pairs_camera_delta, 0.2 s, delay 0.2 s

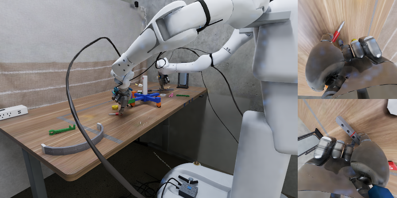R 131 -79 1429, 34 91 21, -17 28 -94, 14, tips -46 -150 231, -44 -170 231, -20 -142 134, 1 -143 131, 21 -149 123. L -162 77 906, -50 85 16, -15 -27 95, 22, tips -64 149 218, -64 182 219, -32 149 122, -11 151 120, 9 157 112. Camera 329, 0 -96 -27

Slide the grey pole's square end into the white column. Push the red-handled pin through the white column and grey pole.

R: position x=+0 y=+2 z=-1 rotation rx=-0.7 ry=+0.1 rz=+0.4 grip=-14 | L: position x=+1 y=+5 z=+0 rotation rx=-0.3 ry=+0.1 rz=-0.2 grip=-22 thumb thumb_x=+3 thumb_y=+5 thumb_z=-2 index index_x=+2 index_y=-6 index_z=-2
